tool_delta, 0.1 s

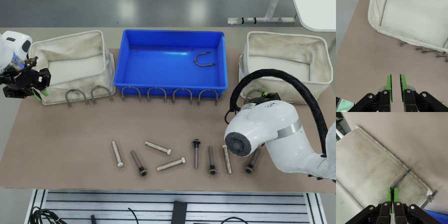R 320 776 497, 49 52 70, -72 70 -1, 4. L -403 665 448, 0 98 20, 88 -9 46, 17. Camera 853, -2 87 49, 100 2 0

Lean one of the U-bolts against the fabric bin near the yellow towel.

R500503503500500500496 L500500500
